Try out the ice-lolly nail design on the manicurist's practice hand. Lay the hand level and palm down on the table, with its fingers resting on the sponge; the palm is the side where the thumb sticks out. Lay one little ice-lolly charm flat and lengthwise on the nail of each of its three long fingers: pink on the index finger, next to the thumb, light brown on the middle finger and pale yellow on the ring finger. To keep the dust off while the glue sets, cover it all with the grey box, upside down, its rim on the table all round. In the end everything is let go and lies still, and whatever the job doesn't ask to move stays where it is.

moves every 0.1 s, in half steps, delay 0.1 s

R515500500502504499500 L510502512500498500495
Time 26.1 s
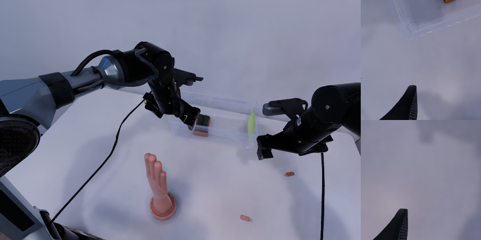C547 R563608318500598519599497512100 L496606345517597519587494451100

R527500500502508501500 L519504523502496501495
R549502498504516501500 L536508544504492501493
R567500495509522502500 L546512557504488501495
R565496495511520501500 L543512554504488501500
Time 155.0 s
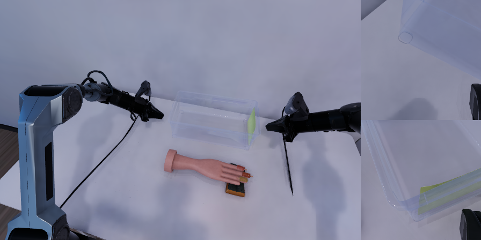C547 R575630359432562539557511581000 L482640382584554505522475406000

R513534531510506514500 L508502512502500487508
R510526526508506512500 L507498510503500489500
R509520522507504510500 L507498508501500489500
R507514517507504508500 L506498505499500490500
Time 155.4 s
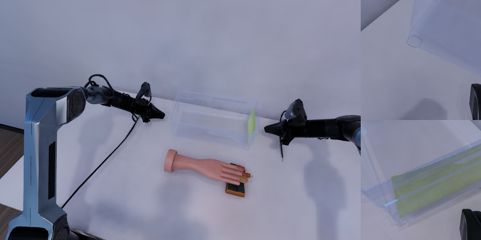C547 R577636363429556544559512579000 L483641384586551507521476405000

R506510513506502507500 L505496503499500490500
R506510513504502505500 L504494501500500492500
R505512511504502505500 L504494501500500492500
R505512511504502505500 L504494499498500494500
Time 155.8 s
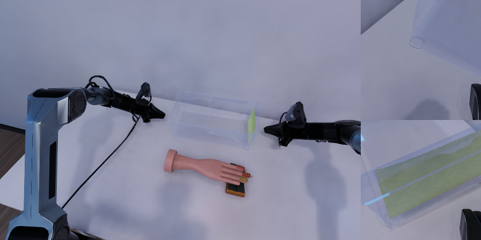C547 R578639364429553546561513579000 L483641384587549507521477405000

R505512511504502505500 L504494499498500494500
R503506510 L502496499
R502500508
R500496506
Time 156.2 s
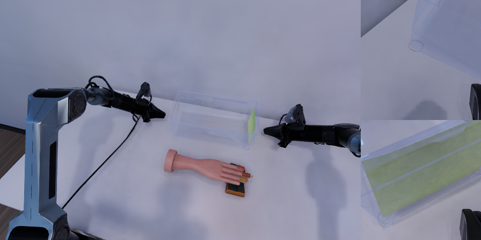C547 R578641365428552547561514578000 L483641384588548507521476405000

R500494506
R499496504
R499496504
R499496502
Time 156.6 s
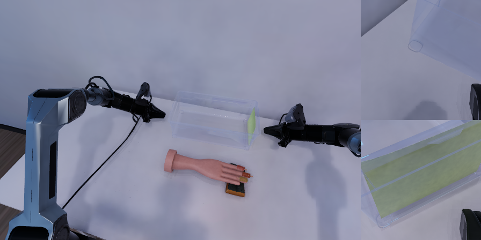C547 R579641365429551548561513578000 L483641384588547507521475405000

hold
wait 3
R484500501 L515500495
R470500503 L527498494
R456500507 L539500492
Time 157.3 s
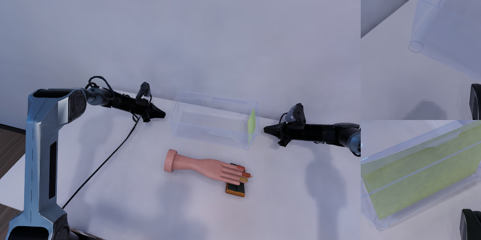C547 R578640366428550548562513578000 L484640384588547507521475405000

R448502507 L551502489498502501500
R446498508 L552500487
R448492507 L550498487
R449488503 L544496485
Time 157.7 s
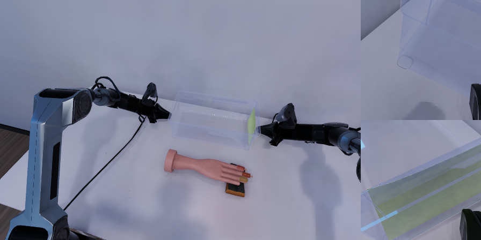C547 R570641367428550547561514578000 L491640383589546505518476405000

R452486500 L539494482
R460486497 L530492483
R450484494 L537490479
R441484490502492501500 L544486472
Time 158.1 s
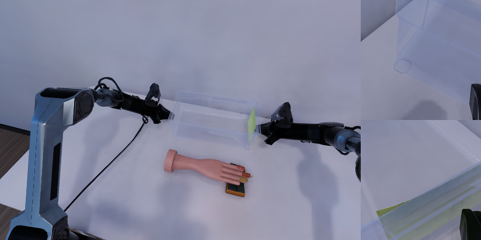C547 R569641368431552551565513575000 L492641383588548509523476406000

R435482490501490504500 L547486469
R430480489501488504500 L551484466499506498500
R425480487501486504500 L552484464499508496500
R418478485502486506500 L557482460499512496500
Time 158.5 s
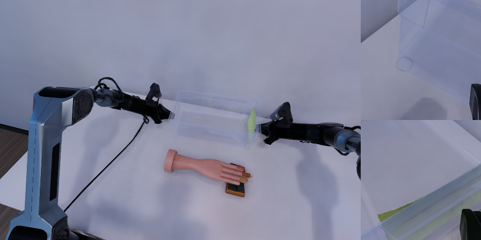C547 R570641368434553553567511573000 L493641383586549512526476407000

R414478484500484506500 L560482457499514496500
R409476483500482508500 L564480454499514496500
R407476482500480508500 L563480452498516494500
R408476479500480508500 L563480452498516494500
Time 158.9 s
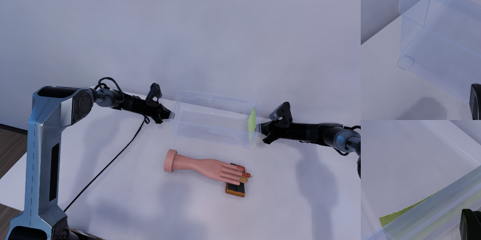C547 R570641369436554555569510571000 L493641384586550514529477407000

R408476479500480508500 L561480453498518494500
R408476479500478508500 L561480453498518494500
R408476479501478510500 L563480452498518494500
R408476479501476510500 L563480452498518494500
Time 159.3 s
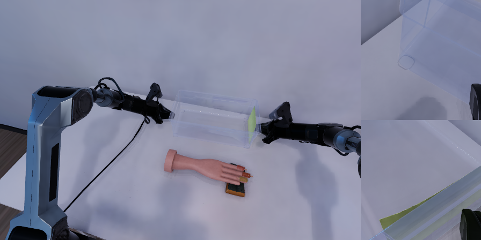C547 R570641369437554555570510571000 L493641384585550515530477407000

R408478479501476510500 L562480450498518492500
R408478479501476510500 L562480450498520492500
R408476479501476510500 L562480450498520492500
R404466478501476510500 L564470448498520492500
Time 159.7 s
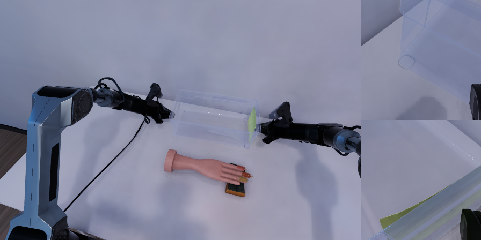C547 R570641369437554555570510570000 L493641384585550515530477407000

R401456477501476510500 L568460447498518492500
R404438470500478513500 L562442442495516491500
R406424463496480516500 L558426437493514490500
R406426457488486524500 L557426431480510487500
R405434453478490532500 L554432430471506486500
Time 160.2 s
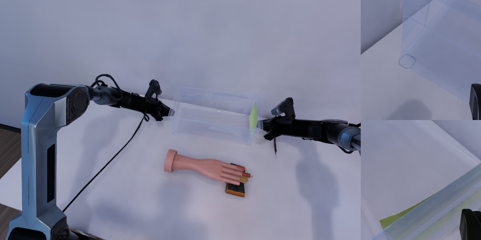C547 R569633368437553557572512568000 L492634383585549517533475409000

R406442449471494536500 L553440426462502484500
R407444448468496539500 L550442423458500483500
R407446446466498539500 L548444421456500484500
R409448446466498539500 L546446422455500482500
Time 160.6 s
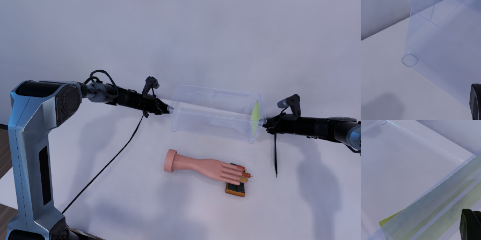C547 R568628365436552557576530558000 L492629380585549518540459418000

R411452447466498539500 L546450422455500482500
R414456448468498539500 L544454424457500481500
R416458450468498539500 L545456428457498481500
R417460452468498539500 L544456431457498481500
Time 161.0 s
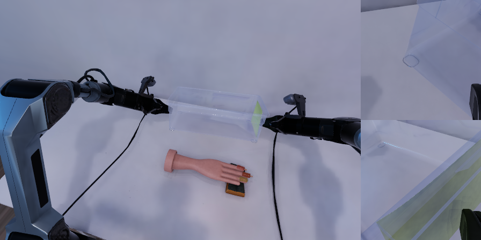C547 R567623360435551556575554539000 L491624374586548517547438437000

R418462455468500539500 L543458435457498481500
R421464459468500539500 L543460439457498481500
R423466464466500541500 L544462443457498481500
R424466468466500541500 L545464447454498480500
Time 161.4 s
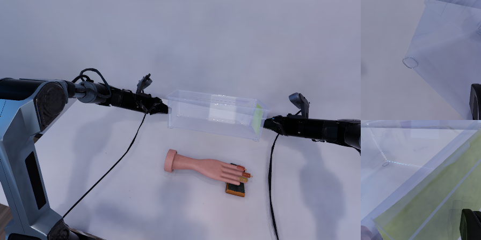C547 R566621357434549556569570519000 L490622372586547518550424458000

R424468470466500541500 L546464451454498480500
R425468472466500539500 L547464453454498480500
R425468472466498539500 L547466455454498480500
R425468472466498539500 L547466455455498482500
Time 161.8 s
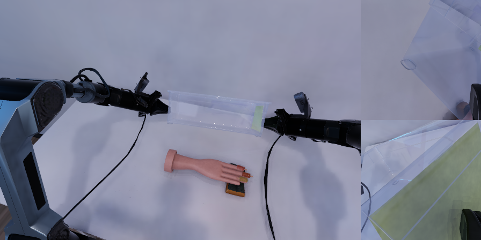C547 R566620357433548556557582497000 L490621372587546518549414483000

R426468474466498539500 L547466455455498482500
R426468474466498539500 L547464455455500482500
R426468474468498539500 L547464455457500481500
R426466476468498539500 L547464455457500481500
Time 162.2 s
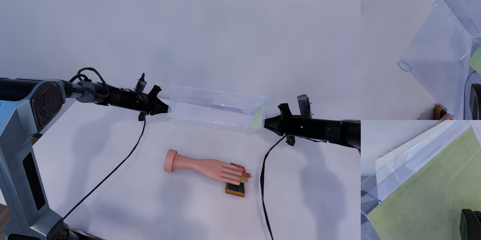C547 R566619357432547556540588475000 L490620371587545517545411509000

R426464476468498539500 L548464457457500481500
R428466473468498539500 L548462457457500481500
R428466473468498539500 L548460457457500481500
R428466473468498539500 L548460459457500481500
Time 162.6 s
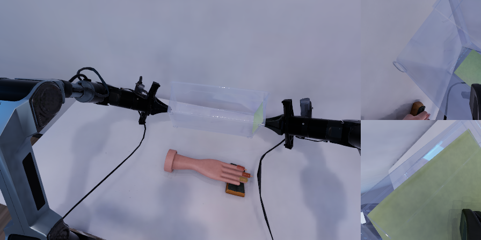C547 R566618357431545556521587456000 L490619371588545517537414534000

R426468474466498539500 L546460459457500481500
R426468474466496539500 L546460459457500481500
R428468473465496537500 L546460459457500481500
R428468473465496537500 L546460459457500481500
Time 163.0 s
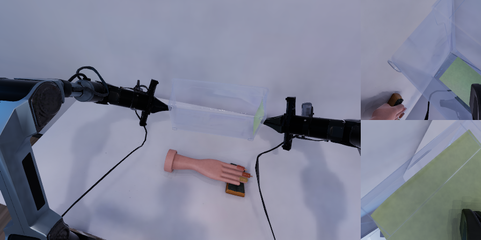C547 R566616357430543557501580440000 L490618371588544517527423557000

R428468473465496537500 L546458459457500481500
R430466475467496537500 L546458459457500481500
R430464475467496537500 L546458459457500481500
R430464475467496537500 L546460459457502481500
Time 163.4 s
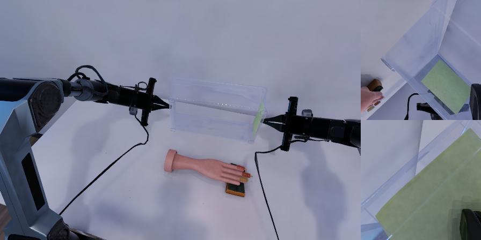C547 R565616356429543556482565427000 L490617371589542517516437576000

R431462477467498537500 L546462457458502483500
R431462477467498537500 L546462457458502483500
R429462477465498537500 L548462457456502486500
R428464475465498535500 L548462457456502486500
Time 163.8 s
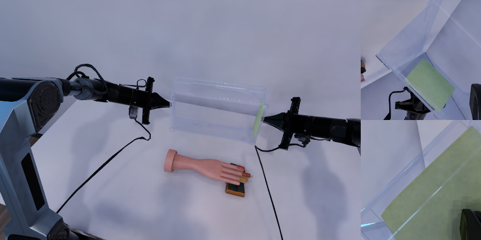C547 R566614356429542556464547420000 L490615372590541517504456589000

R428464475465498535500 L547460455456502486500
R426462476465498535500 L548464452454502486500
R426464476465498535500 L548464450455504488500
R426464474465498535500 L550464450455504488500
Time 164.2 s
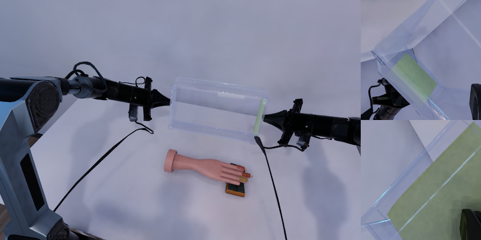C547 R566613356429541557450528418000 L491613373590541517493475597000

R425464472464498534500 L549464448455504488500
R427464472464498534500 L549464446455504488500
R428466467464500534500 L548462442455504488500
R430470462462500534500 L546462438455504488500
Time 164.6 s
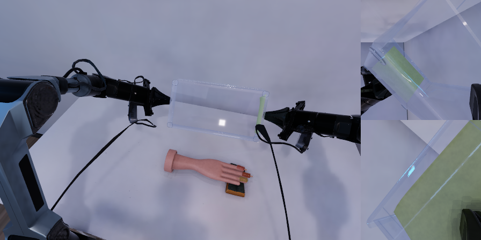C547 R565609356429540558437501422000 L490611372589542517480502598000

R431474456462500532500 L545462434455504488500
R431474451462500534500 L544464429454504486500
R432474447462500534500 L541466421452504487500
R434474445462500534500 L538468418452504487500
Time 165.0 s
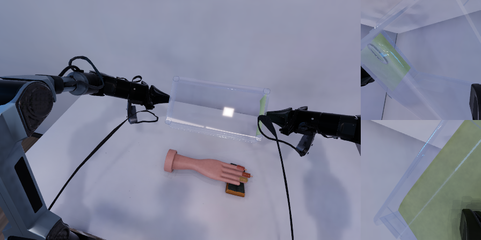C547 R565607353430540558431480431000 L490608371589542517472521594000

R434472440462500534500 L537466414453502489500
R434470438462500534500 L535468413453502489500
R435470434462502534500 L532468409453502489500
R436470431462502534500 L532470409451502489500
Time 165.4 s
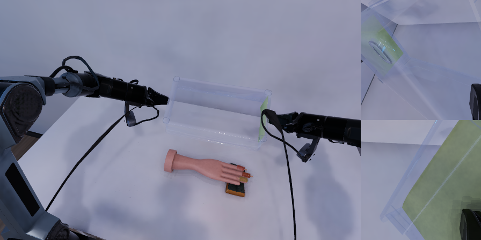C547 R564605347430541559428457445000 L489605365589542517464543583000

R438472431462502534500 L529472408451502489500
R440474430462502534500 L529472406451502489500
R441480428462502534500 L528476404451500489500
R443484427463502536500 L526482405451500489500
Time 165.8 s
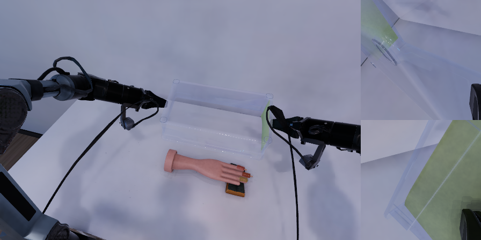C547 R563602339431541560431436465000 L488602357589542516458564564000

R442492415471496529500 L523490395464506490500
R442498409481492520500 L520496392474510491500
R440498411488488516500 L519498394485512492500
R443492433494486514500 L522492418489512491500
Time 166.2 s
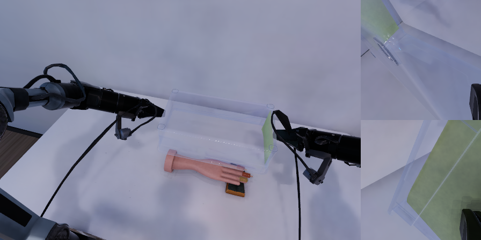C547 R562603330432543560435428478000 L487603347589544514456572553000

R446492443498484513500 L523490429493512492500
R446492445500484513500 L522490435495512491500
R446492445500484513500 L522492435495512491500
R445490447500484513500 L522492441496512493500
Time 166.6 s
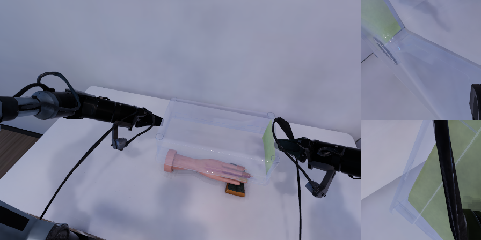C547 R562605323433544560434427480000 L486605340589544513456574551000

R446488451500484513500 L521492446496512493500
R446486458500482513500 L523490451496512493500
R447490461500482513500 L521492452496512493500
R449492461500484513500 L522494454496512493500
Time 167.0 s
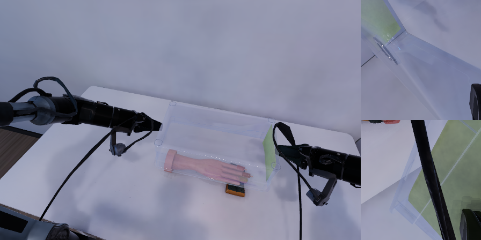C547 R561606320433544560434427480000 L486606337589544513456573552000

R448494459500484513500 L521496452496512493500
R447492463500484513500 L522494456495510491500
R449488469500484513500 L524490460495510491500
R450484473500484513500 L525486464495510491500
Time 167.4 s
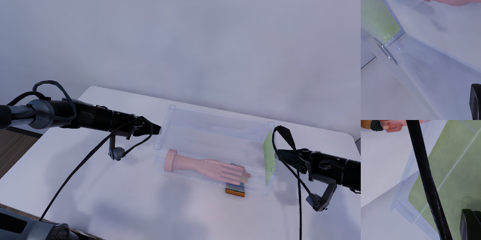C547 R561607318434544560434427480000 L486607335589544514455573552000

R450484473500484513500 L525484465495512491500
R450484473500484513500 L525484464495512491500
R450486473500484513500 L525486464495512491500
R450486473500482513500 L525486464495512491500
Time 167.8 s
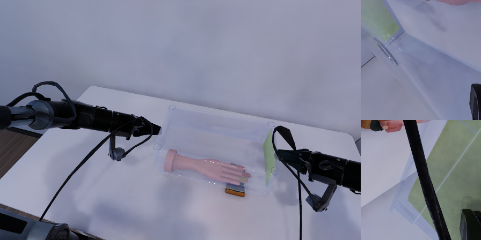C547 R561607318434544561434427480000 L486607335589544514455573552000

R451486475500482513500 L525486464495512491500
R451484475500484513500 L525486464495512491500
R446492474496484514500 L523492466492514494500
R442500473494482514500 L519500467490516495500
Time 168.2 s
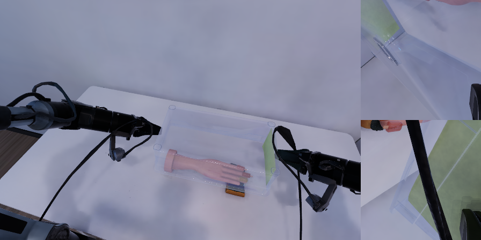C547 R561607318434544561434428480000 L486607335589544514455573552000

R440518474489482514500 L518518470486516496500
R440536474486484515500 L516534470482518497500
R443550475489482512500 L521546467487522498500
R447554476493480511500 L525548464491526498500
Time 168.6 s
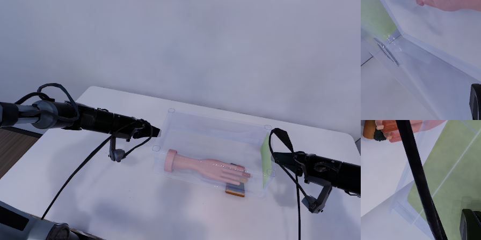C547 R560613318433546559435426483000 L484613336588547511454575548000

R450556477496476507500 L527550463496528499500
R450554477496476507500 L527550465496528499500
R449532475497478509500 L527532465495524497500
R450526477497480509500 L527528465497524497500
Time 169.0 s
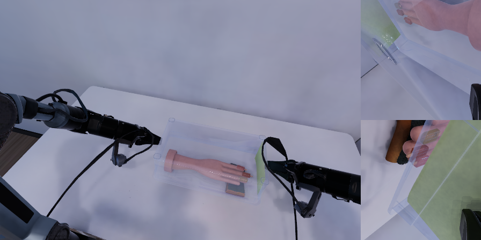C547 R559623318432549555434427482000 L484623336587549505456574551000

R450524477497480509500 L527528465497524497500
R451524477497480509500 L527526465495522497500
R452518479497480511500 L527520463494522495500
R453512481499482511500 L527516463494522495500
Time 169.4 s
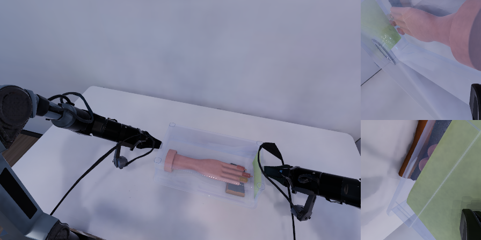C547 R559629317431551551433428481000 L484628336586550502456573553000

R453500483499484511500 L526508461496520495500
R454496484500486513500 L528504460496518495500
R456498484500486513500 L525506459494516495500
R456496486500486513500 L525506459494516493500
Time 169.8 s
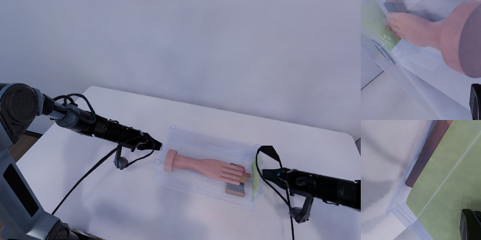C547 R559632317430551550433429480000 L484631337586551501457572554000

R456496486500488513500 L525508459494516493500
R456496486500488515500 L526508461494514493500
R454496486500488515500 L526506461494514493500
R454494484500488515500 L526504461492512494500
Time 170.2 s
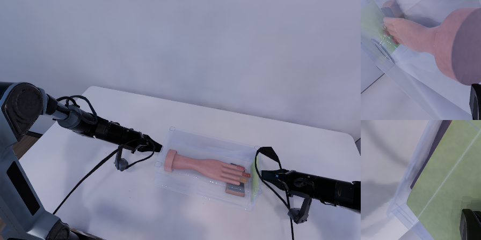C547 R559634317430551551433429480000 L484633337586551500457572555000

R455492482500486513500 L525500459491512492500
R454492480500486513500 L527496459491514492500
R454490480498486513500 L527494457491514492500
R454490480498486513500 L527494457491514492500
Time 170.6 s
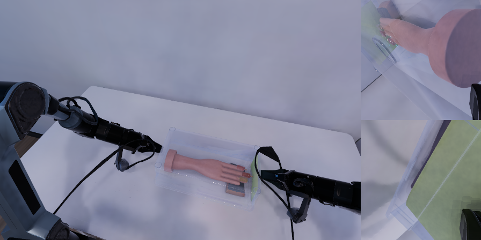C547 R559634318430550551433429479000 L484634337586551501457571555000

R454492480497486511500 L527492457491514492500
R454492480497486511500 L527492457491514492500
R454492480498486513500 L527492457491514492500
R454492480498486513500 L527492457491514492500
R461492482497488511500 L524492462491514492500
R468494484497488511500 L519494467491514492500
R480496487497488511500 L510494476491514492500
R491498492497488511500 L502496487491514492500
R508496491497488511500 L488494493492512494500
R524494489496490507500 L473494502493508496500
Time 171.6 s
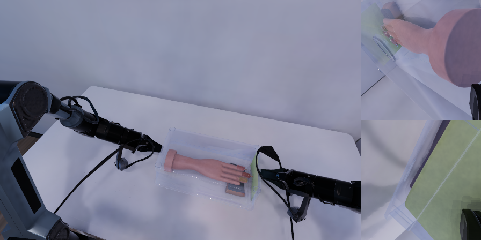C547 R559634318427547549437426476000 L484633337587549496462573556000

R540484482495494506500 L456486507496506499500
R554478478496496501500 L442482509497504503500
R551448475496496499500 L441452505500504513500
R545420476497494497500 L444422502506504519500
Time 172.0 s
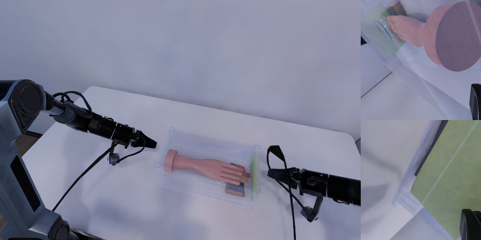C547 R568630317426546548438426476000 L476630340587548495462573556000

R531418476495496497500 L458418498507502523500
R518430478493496496500 L467432495504500522500
R506462479493498498500 L481464491500500515500
R500484485494498500500 L488486493498500509500
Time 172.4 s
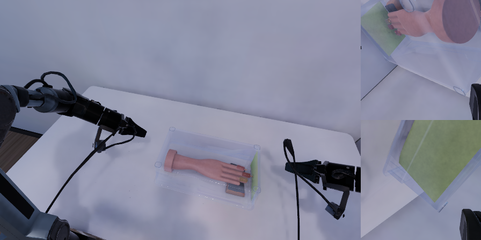C547 R573617315426548548436427475000 L471617341582557497456566561000

R499498488 L494498493
R497500490 L494500495
R497500490 L496500495
R497500490 L496500495
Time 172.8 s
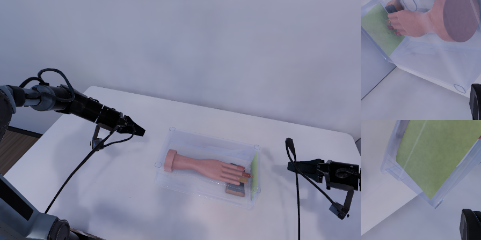C547 R573617315426548547437427476000 L471617341582558497456566560000

R498500492 L496500495
R498500494
hold
hold
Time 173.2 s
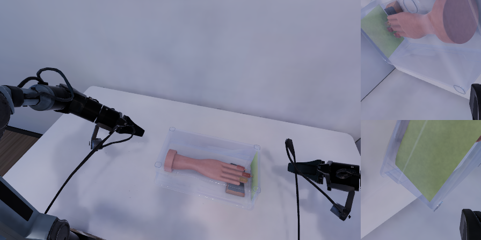C547 R572617314426549546437426476000 L470617341581559496455566560000

hold
hold
R499502498500500500540 L500502500500500500540
R499500498500500500540 L500502500500500500540
R500500500500500500540 L500502500500500500540
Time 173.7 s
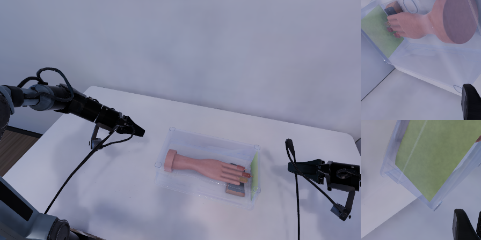C547 R573617314426549546437426476032 L470617341581559497455566560033

R498502499500500500528 L500502500500500500526
R498502499500500500514 L500502500500500500513
hold
hold
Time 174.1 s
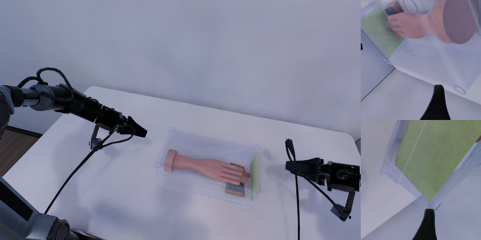C547 R572617314426549546437426476059 L470617340581559496455566560059

hold
hold
hold
hold
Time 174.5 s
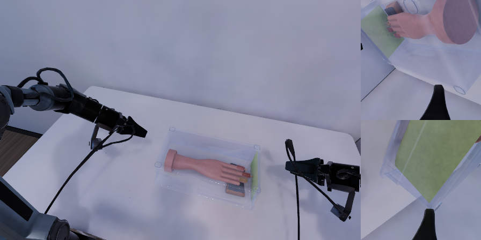C547 R572617314426549546437426476059 L470617340581559496455566560059

hold
hold
hold
hold
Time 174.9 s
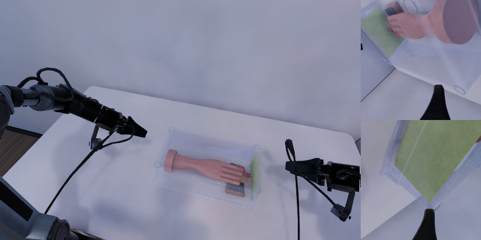C547 R572617314426549546437426476059 L470617340581559496455566560059

hold
hold
hold
hold
